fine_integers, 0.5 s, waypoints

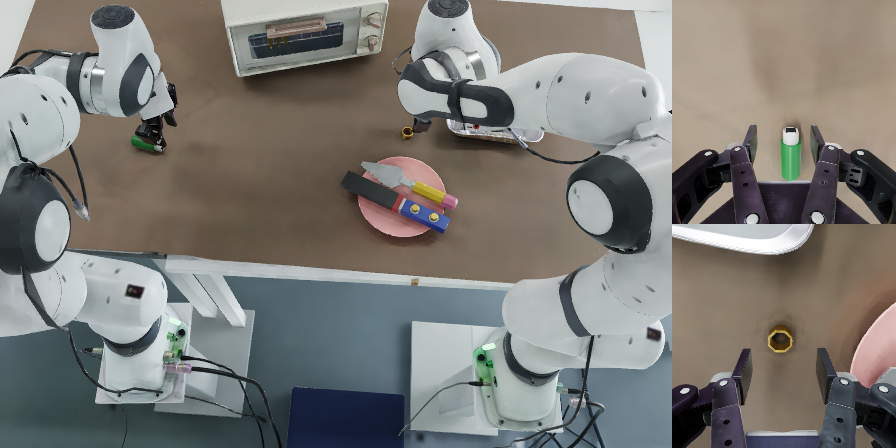R 481 -155 69, 1 0 -100, -100 -7 -1, 52. L 399 398 70, -3 1 -100, -97 22 3, 52. Camera -223 -1 1111, 38 1 -92, 7 -100 2
48132,-15542,6942,-22901,21355,-128,5200,39937,39787,7007,19512,-24402,-448,5156

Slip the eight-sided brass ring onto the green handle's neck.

48608,-14466,6158,-22866,21467,-10,5207,40002,44817,6825,19722,-24481,-138,5232
